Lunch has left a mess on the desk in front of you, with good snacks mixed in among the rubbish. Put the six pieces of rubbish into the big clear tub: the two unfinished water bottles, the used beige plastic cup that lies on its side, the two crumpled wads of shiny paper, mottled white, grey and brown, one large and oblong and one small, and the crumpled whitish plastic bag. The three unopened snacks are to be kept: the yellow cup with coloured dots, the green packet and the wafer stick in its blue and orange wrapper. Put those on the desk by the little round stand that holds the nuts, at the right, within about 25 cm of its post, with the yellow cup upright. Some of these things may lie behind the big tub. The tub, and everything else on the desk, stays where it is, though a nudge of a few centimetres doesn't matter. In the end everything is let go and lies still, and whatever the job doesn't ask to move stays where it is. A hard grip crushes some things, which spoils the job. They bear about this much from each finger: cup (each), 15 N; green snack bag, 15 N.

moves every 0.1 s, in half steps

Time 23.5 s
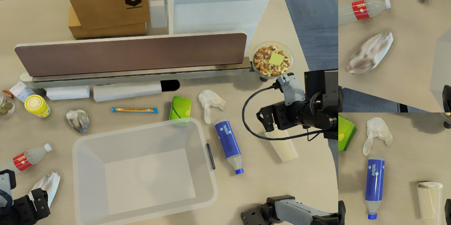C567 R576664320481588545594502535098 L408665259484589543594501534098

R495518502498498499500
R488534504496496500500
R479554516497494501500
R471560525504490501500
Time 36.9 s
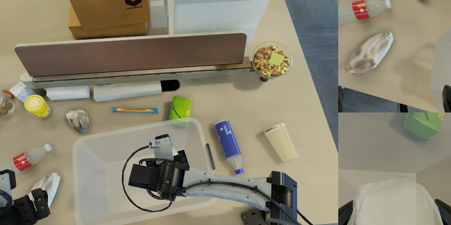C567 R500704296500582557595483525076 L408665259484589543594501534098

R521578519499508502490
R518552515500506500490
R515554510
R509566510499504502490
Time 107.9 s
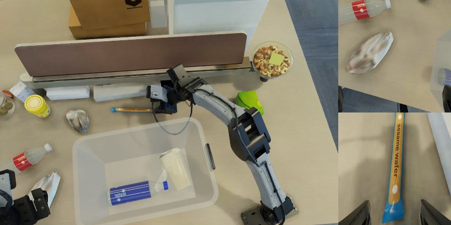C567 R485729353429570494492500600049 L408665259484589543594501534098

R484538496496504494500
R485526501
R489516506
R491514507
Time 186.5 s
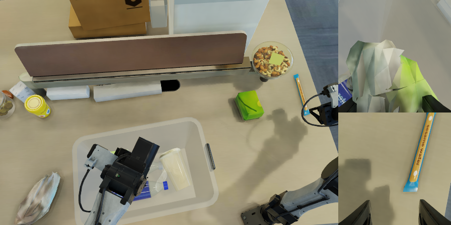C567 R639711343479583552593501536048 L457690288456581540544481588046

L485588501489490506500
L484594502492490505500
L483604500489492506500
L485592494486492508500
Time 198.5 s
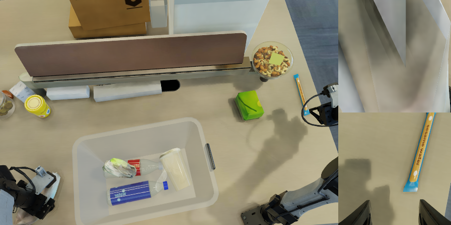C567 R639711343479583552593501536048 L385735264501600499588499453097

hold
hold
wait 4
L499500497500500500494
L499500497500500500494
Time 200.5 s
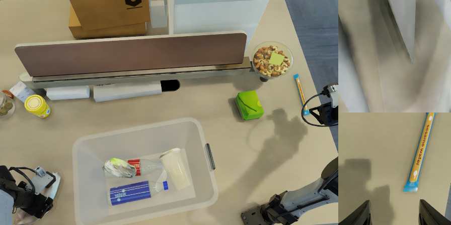C567 R639711343479583552593501536048 L385735264501600499588499453085

L485424516508500507500
L481390523511502511500
L479354526517502513500
L484334526518502515500
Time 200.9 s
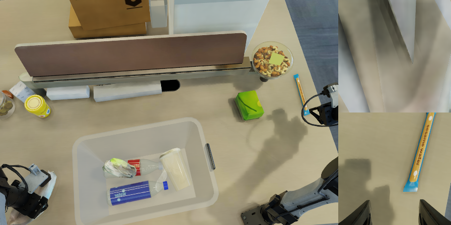C567 R639711343479583552593501536048 L385723264502600497588497453085

L496328522520504514500
L507330520520504514500
L527336519524508511500
L542340520527510513500
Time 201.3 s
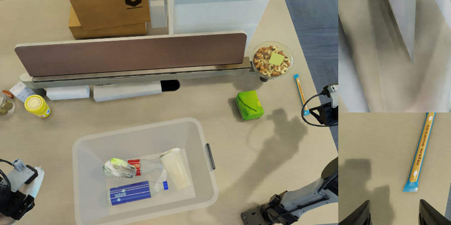C567 R639711343479583552593501536048 L386700264499600501588502452085

L566346523534516511500
L582352525539520511500
L598362525541524509500
L610372525542526508500
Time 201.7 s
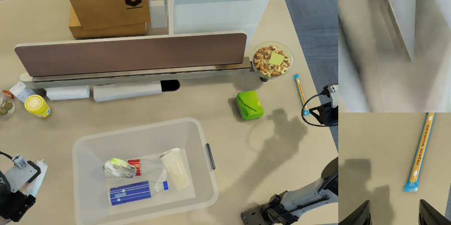C567 R639711343479583552593501536048 L398680266494599516582514444085

L607394524538524506500
L599412521533520504500
L594426517529516503500
L567444511522510500500
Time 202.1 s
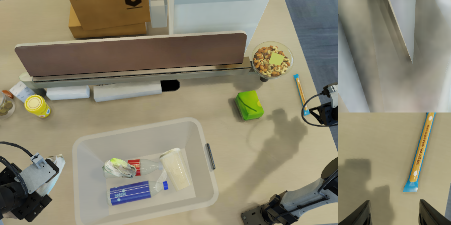C567 R639711343479583552593501536048 L412670270494596528573524436085

L570448508520510499500
L578448508519512501500
L594444510521514502500
L566448502519508501500
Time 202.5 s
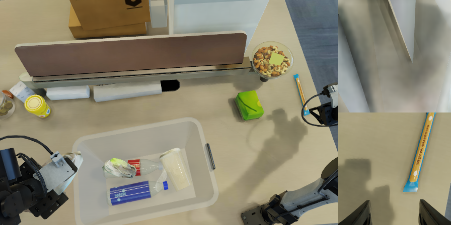C567 R639711343479583552593501536048 L425666273497594533566527430085

L562452500518504503500
L571456504516506504500
L587458508516510504500
L559460503515504501500
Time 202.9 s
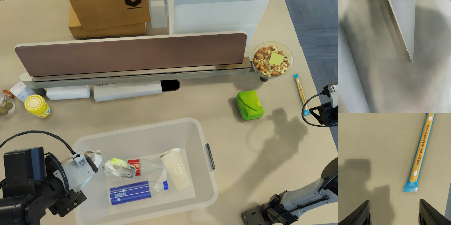C567 R639711343479583552593501536048 L437664274499593536560529426085

L557464502512504502500
L567466504512506502500
L585472507510510502500
L556478504508504501500
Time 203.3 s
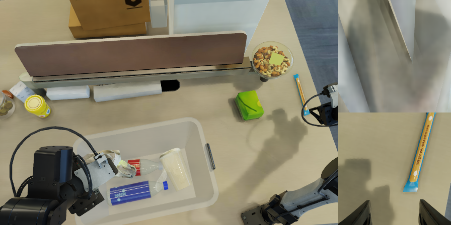C567 R639711343479583552593501536048 L447662276500592538554532422085

L554488506504502501500
L563496509502504501500
L580500509500508500500
L555496506
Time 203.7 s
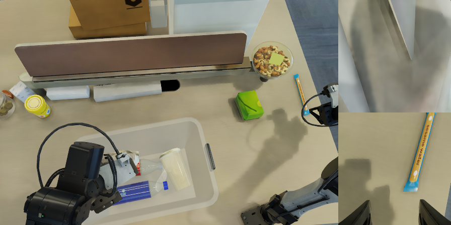C567 R639711343479583552593501536048 L458664277501593536548531418085

L552502505498504499500
L559510503496506500500
L573522504491512501500
L552514503494508500500
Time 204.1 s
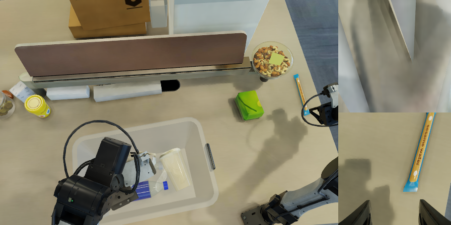C567 R639711343479583552593501536048 L468669278502595530543526414085

L541524499490508498500
L541534492485510499500
L547546490481514499500
L540566485473516498500
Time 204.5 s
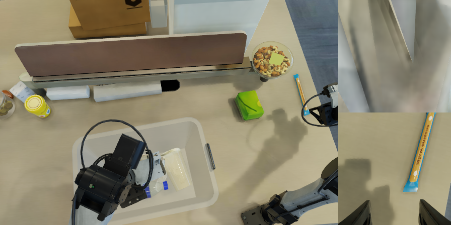C567 R639711343479583552593501536048 L474677278501598521537519409085

L531576480469518497500
L526564482474518494500
L521566480474518494500
L516570480472518494500
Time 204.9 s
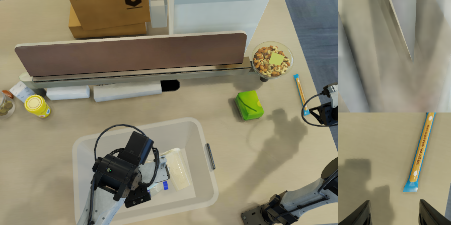C567 R639711343479583552593501536048 L476690275501600505530504405085

L510572478472518496500
L507576481474516494500
L505578482479514494500
L505572482481512495500
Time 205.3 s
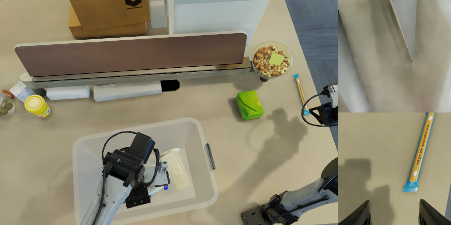C567 R639711343479583552593501536048 L476703273500600491523492403085

L506554485482510495500
L507544492490506494500
L510538497497504492500
L508536497498502495500
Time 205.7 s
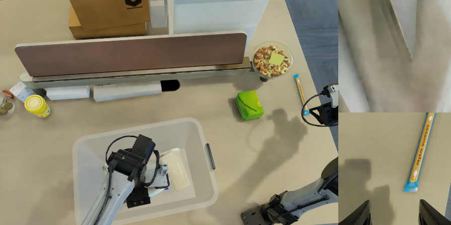C567 R639711343479583552593501536048 L476712272500599487520487403085

L508530495496502494500
L508524497
L508520497
L508518497
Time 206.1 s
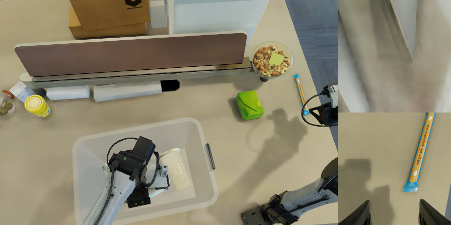C567 R639711343479583552593501536048 L476716272501599487519487403085

L508516497
L510518497
L508516497
L508510495
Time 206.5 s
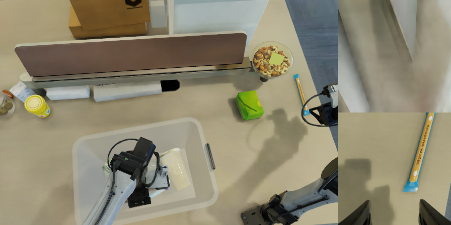C567 R639711343479583552593501536048 L476719272501599486519487403085

L508504495
L510502497
L510502497
L510500497
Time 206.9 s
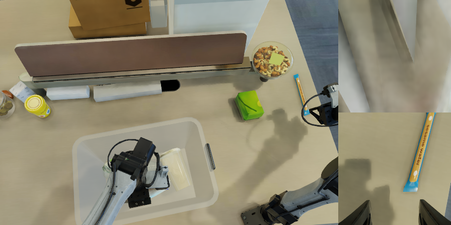C567 R639711343479583552593501536048 L476719272501599486519486403085

L508500497
L505500498
hold
hold
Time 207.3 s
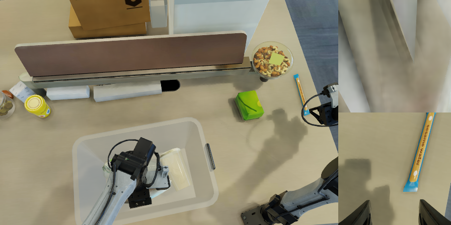C567 R639711343479583552593501536048 L477719272503599485519485403085

L500500500500500500514
L500500500502500501514
L500500500502500501509
hold
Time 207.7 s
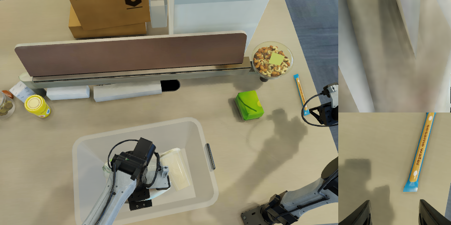C567 R639711343479583552593501536048 L477719272503599485519485403097

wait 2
L503480510504500500500
L503462520507500498500
L497424531512496496500
L492394538515494495500
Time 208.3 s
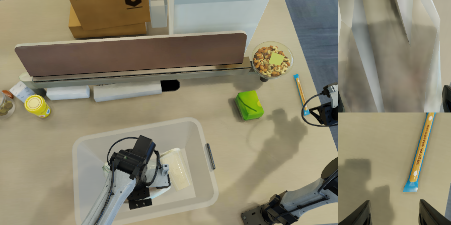C567 R639711343479583552593501536048 L477716273503599486519485403097

L469378537520482493500
L450368535523474490500
L437370531528466487500
L436368533535462486500
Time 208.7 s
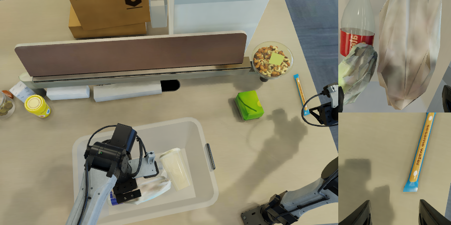C567 R639711343479583552593501536048 L468697278508600495532493406097

L431376534538460485500
L430386533535460486500
L424394535534460485500
L423400539533460487500
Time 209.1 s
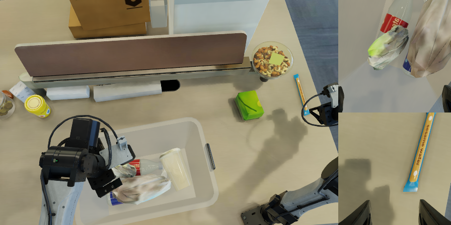C567 R639711343479583552593501536048 L454681285513598514552506415097

L427412539530462488500
L433424536526466488500
L440440535521470489500
L440454539518472487500
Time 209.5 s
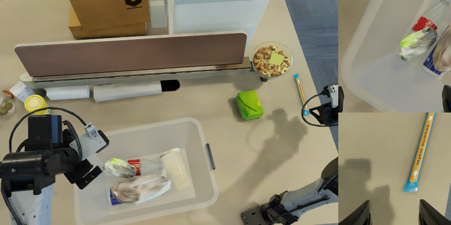C567 R639711343479583552593501536048 L442670291513594530567514427097

L436464544516472487500
L435466546516472487500
L435472548516470487500
L434474550518470487500
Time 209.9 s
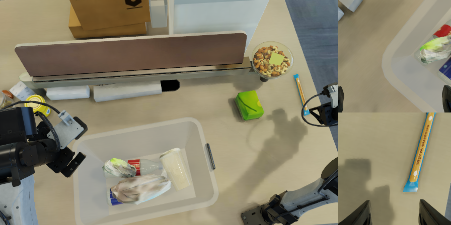C567 R639711343479583552593501536048 L431668297513592537576515437097

L434478550518470487500
L433488552516470487500
L433494552516470487500
L433500552516470487500
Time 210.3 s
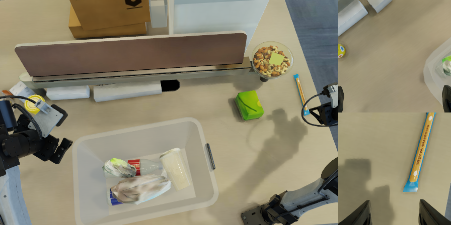C567 R639711343479583552593501536048 L419667305511588546586515451097

L436506550516470487500
L436510548516470487500
L437520547514468486500
L459524529506476485500
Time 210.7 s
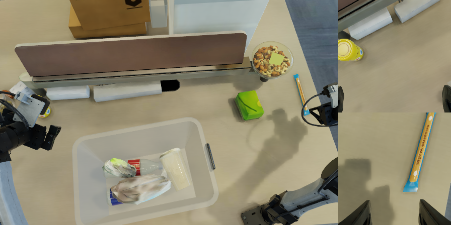C567 R639711343479583552593501536048 L407669315505582557593516468097

L459538529504476484500
L454540536508476486500
L442548540509472486500
L455542528505476487500
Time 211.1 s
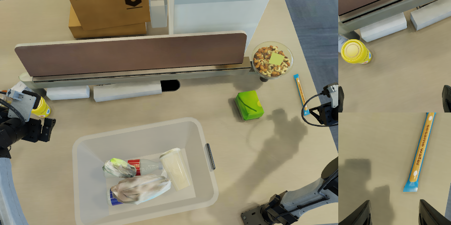C567 R639711343479583552593501536048 L400673321502578563596515478097

L458546527503476486500
L453548533508474486500
L443556538509470486500
L455552523503476486500
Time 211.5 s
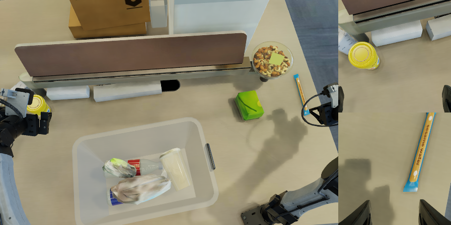C567 R639711343479583552593501536048 L392681327498573568599512491097

L455556523503474486500
L450554530509472488500
L442562534511468489500
L454558519502474488500
